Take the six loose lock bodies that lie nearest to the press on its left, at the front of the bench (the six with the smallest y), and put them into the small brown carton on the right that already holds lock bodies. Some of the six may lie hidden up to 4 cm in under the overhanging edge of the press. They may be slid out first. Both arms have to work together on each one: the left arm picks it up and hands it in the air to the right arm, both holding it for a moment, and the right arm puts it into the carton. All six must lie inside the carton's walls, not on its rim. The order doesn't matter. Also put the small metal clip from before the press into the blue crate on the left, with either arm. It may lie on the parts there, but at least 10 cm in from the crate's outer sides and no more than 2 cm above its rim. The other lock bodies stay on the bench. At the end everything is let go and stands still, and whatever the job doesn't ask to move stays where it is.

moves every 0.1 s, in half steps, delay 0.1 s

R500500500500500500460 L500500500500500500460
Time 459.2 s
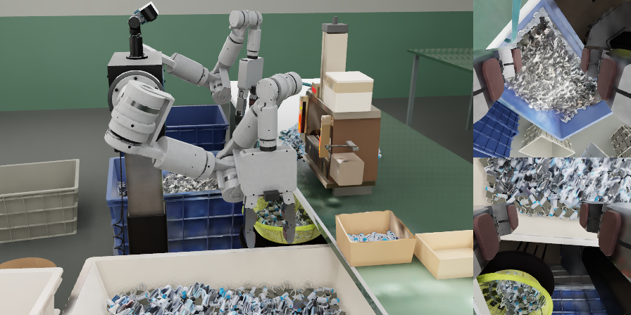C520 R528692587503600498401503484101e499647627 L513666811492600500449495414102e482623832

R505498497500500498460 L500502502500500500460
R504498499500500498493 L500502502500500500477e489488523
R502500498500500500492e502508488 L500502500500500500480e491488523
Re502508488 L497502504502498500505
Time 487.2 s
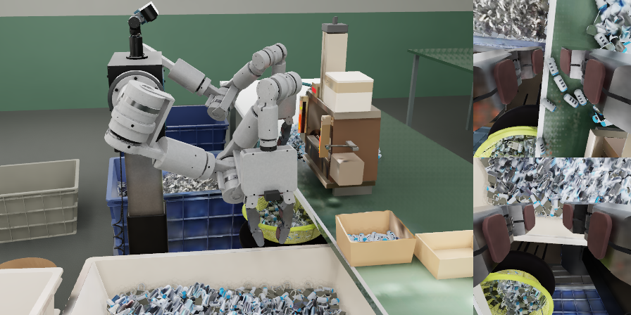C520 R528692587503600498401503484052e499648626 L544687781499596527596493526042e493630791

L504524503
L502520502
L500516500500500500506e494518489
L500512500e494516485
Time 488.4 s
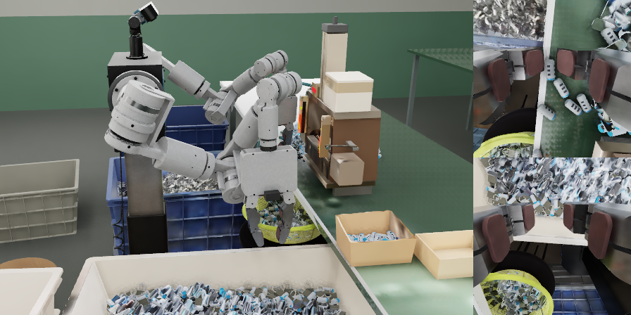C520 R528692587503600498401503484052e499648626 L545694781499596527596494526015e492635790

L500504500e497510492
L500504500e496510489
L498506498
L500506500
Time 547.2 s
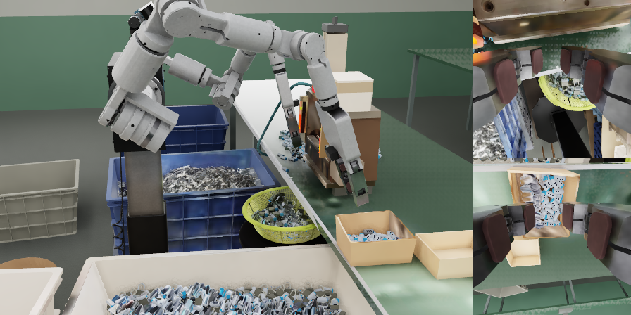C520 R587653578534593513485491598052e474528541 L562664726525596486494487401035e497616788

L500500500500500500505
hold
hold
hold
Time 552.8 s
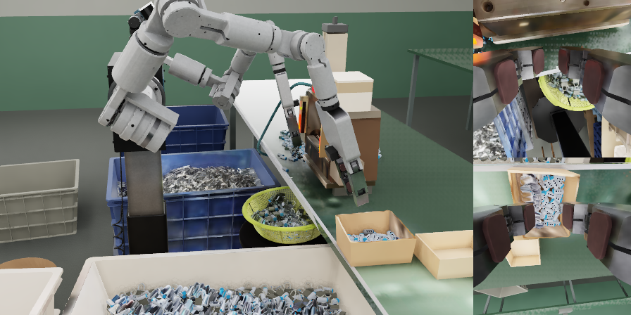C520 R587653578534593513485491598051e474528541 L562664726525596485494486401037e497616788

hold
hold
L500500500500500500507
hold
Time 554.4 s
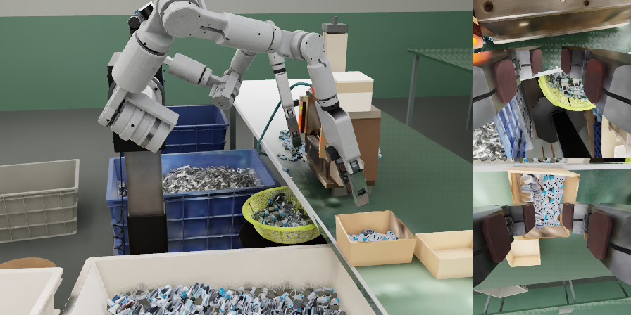C520 R587653578534593513485491598052e474528541 L562664726525596485494486401038e497616788

hold
L500500500500500500508
hold
hold
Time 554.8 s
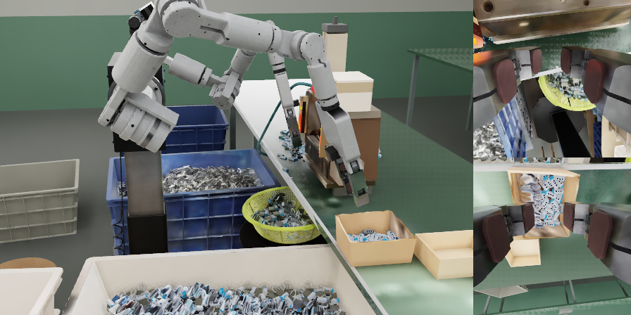C520 R587653578534593513485491598053e474528541 L562664726525596485494486401037e497616788

hold
L500500500500500500506
hold
hold
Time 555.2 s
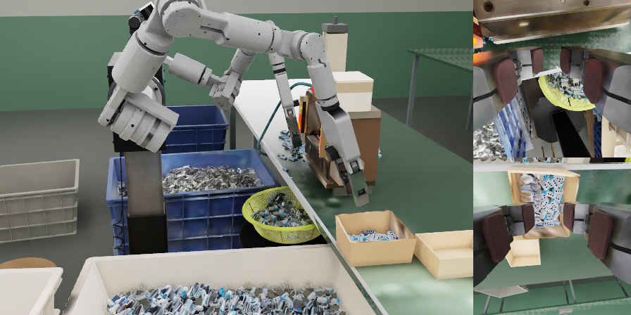C520 R587653578534593513485491598052e474528541 L562664726525596485494486401034e497616788

L500500500500500500507
hold
hold
hold
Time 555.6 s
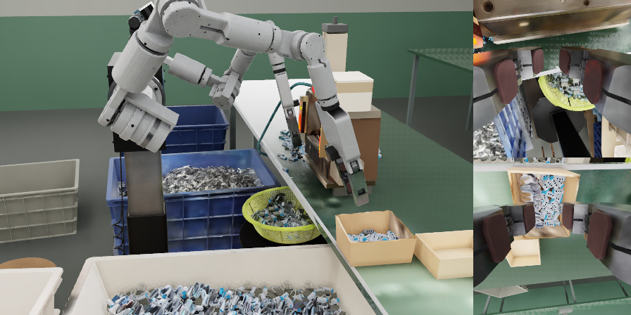C520 R587653578534593513485491598051e474528541 L562664726525596485494486401033e497616788

L500500500500500500508
hold
hold
hold
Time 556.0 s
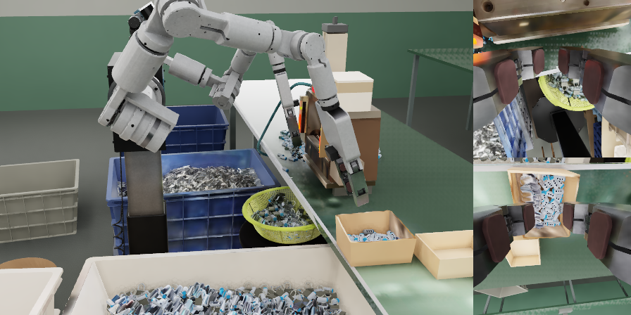C520 R587653578534593513485491598053e474528541 L562664726525596485494486401033e497616788

L500500500500500500506
hold
hold
L500500500500500500506
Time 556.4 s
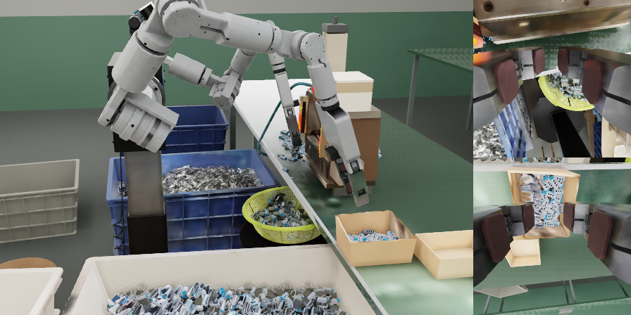C520 R587653578534593513485491598052e474528541 L562664726525596485494486401034e497616788

hold
L499504510505492497500
L497510522507484491500
L497512524507482491509
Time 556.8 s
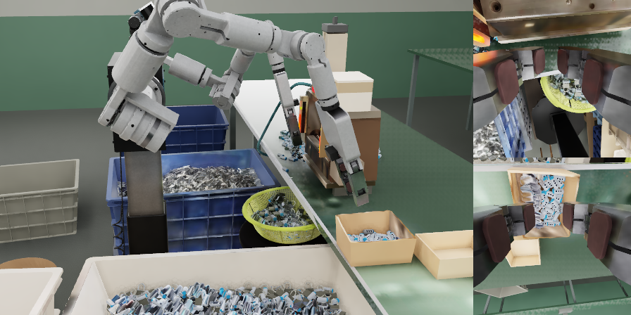C520 R587653578534593513485491598051e474528541 L562664728528595489499488401035e497616788

L498510516505490495500
L498510516505490495500
L497512522505484493500
L495514523507482491507
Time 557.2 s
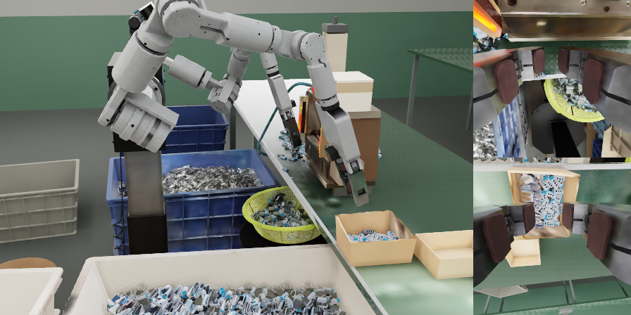C520 R587653578534593513485491598052e474528541 L561666732534594496509492401036e497620787

L496510514505488495500
L496508514505490495500
L497510522507484491500
L497514524507484491507
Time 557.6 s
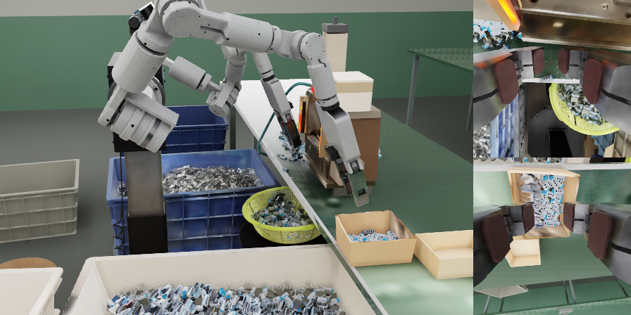C520 R587653578534593513485491598053e474528541 L561668737539592505520496402036e496624787

L496510516505490495500
L496510516505488495500e493522481
L495512520507484493500e491528476
L493516519507484493507
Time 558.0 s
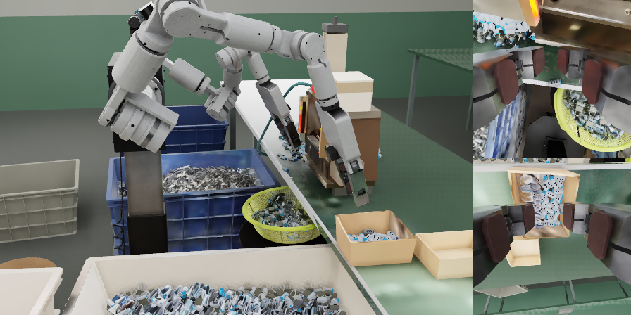C520 R587653578534593513485491598052e474528541 L561670742543589513531499405036e495627784

L496510514505490495500
L496510514505488495500
L497512522505484491500
L495514523507484491507e487530478
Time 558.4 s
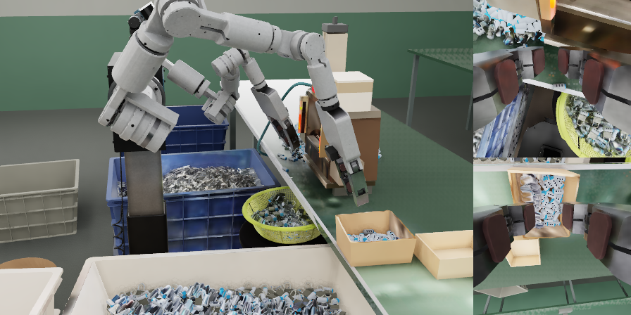C520 R587653578534593513485491598052e474528541 L560672745546586522541501409036e494631782

L496510514505490495500e489524476
L495514509505488497500
L495512520505484493500
L495512520507486493509
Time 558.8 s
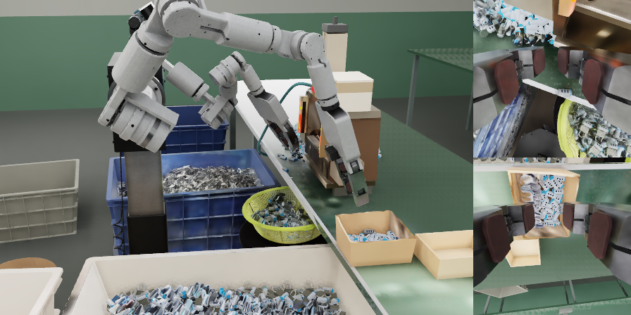C520 R587653578534593513485491598053e474528541 L559674749548582530550502414036e492635778

L496512516505488495500
L496510514505490495500e485526478
L496510514505490495500e483528475
L495510509503490496507
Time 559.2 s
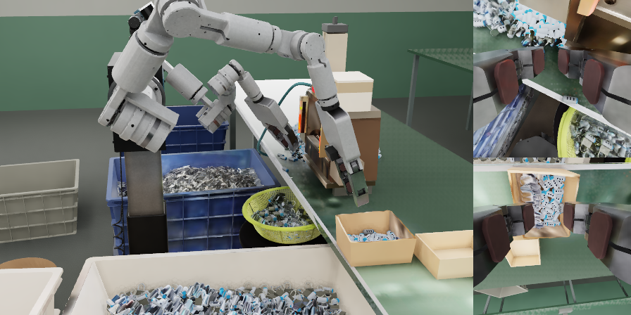C520 R587653578534593513485491598052e474528541 L559676753549578538558503419036e490639775

L497508510503492496500
L497508510505492497500
L497508510505492497500e488518482
L499504508503494496507e486520484
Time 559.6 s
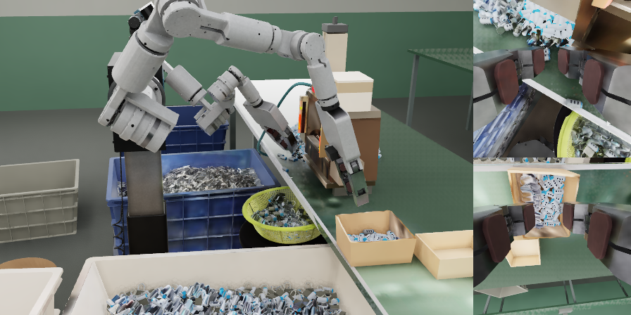C520 R587653578534593513485491598051e474528541 L558678755549576543564503423036e488641773

L495508505500496498500
L497506506502496498500
L499504506502494498500
L499504506502494498507
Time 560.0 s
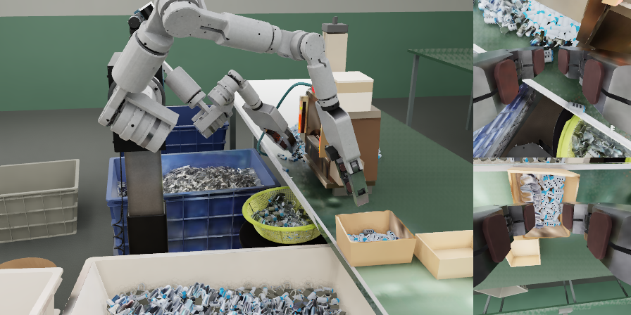C520 R587653578534593513485491598052e474528541 L557679757548574546567503425036e487644771

L499504506e488516486
L497504504500496498500e486518486
L496506501
L497504504502498498507
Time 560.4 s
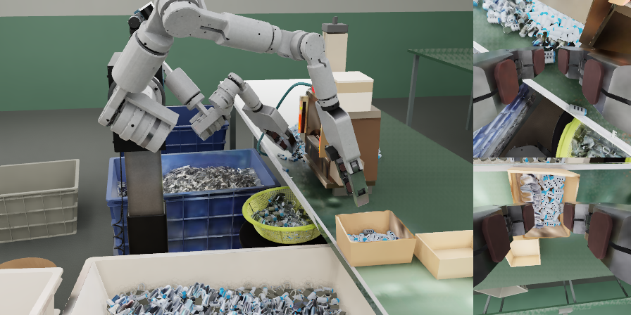C520 R587653578534593513485491598053e474528541 L557679758548573548569503427036e485646768

L499502506
L499502504500496498500
L499502504e490512486
L499504504502496498507e488514484
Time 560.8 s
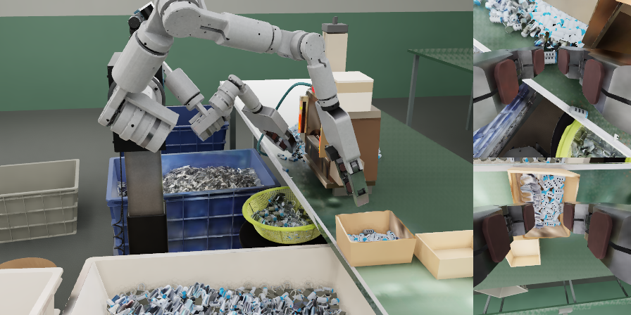C520 R587653578534593513485491598052e474528541 L557680759548572550571502429036e484647768

L497504504
L498504502
L499502504500496498500
L499502504502496498509
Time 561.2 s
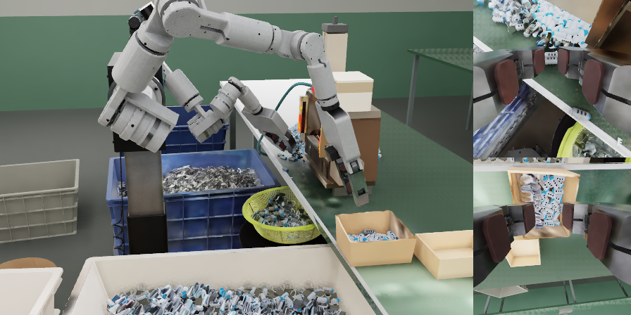C520 R587653578534593513485491598052e474528541 L557680760547571552572502431036e483649766

hold
Le491510491
Le491510491
L498504500498498500506
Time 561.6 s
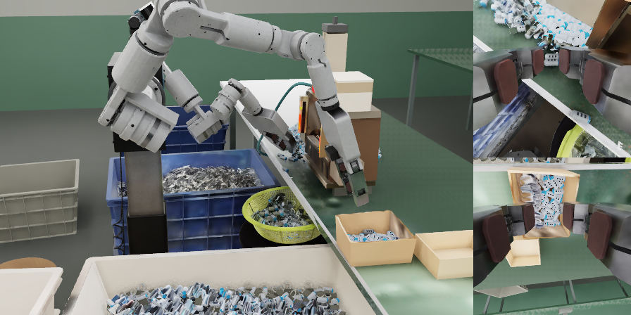C520 R587653578534593513485491598053e474528541 L557680760548570553573502432038e482650765

hold
hold
L500500500500500500505
hold
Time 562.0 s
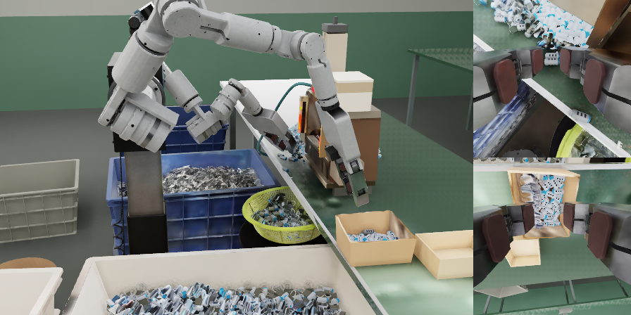C520 R587653578534593513485491598052e474528541 L557681760547570553573502432039e482650765

hold
hold
L500500500500500500507
hold
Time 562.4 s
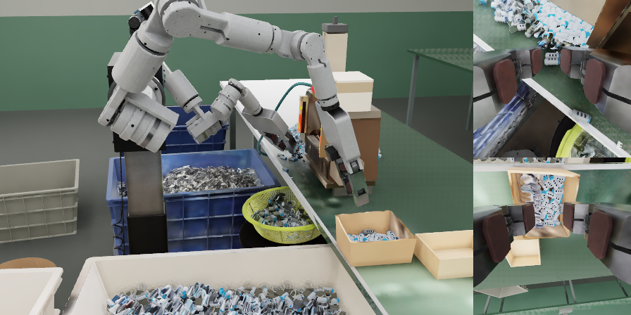C520 R587653578534593513485491598051e474528541 L557681760547570553573502432040e482650765

hold
hold
L500500500500500500506
hold
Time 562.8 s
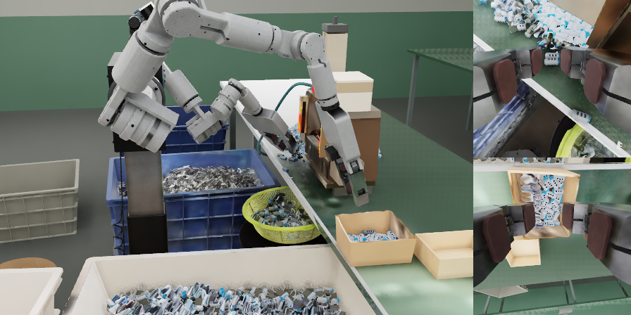C520 R587653578534593513485491598052e474528541 L557681760547570553573502432039e482650765

hold
L500500500500500500507
hold
hold
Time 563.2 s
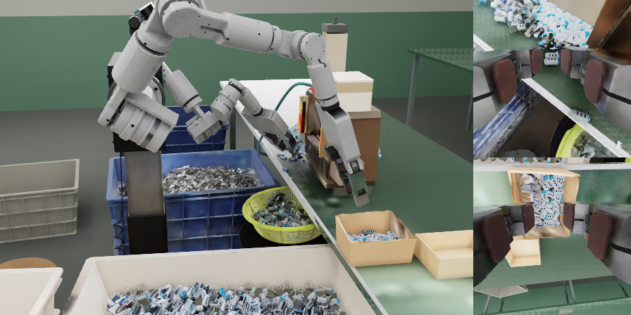C520 R587653578534593513485491598053e474528541 L557681760547570553573502432039e482650765

hold
L500500500500500500507
hold
hold
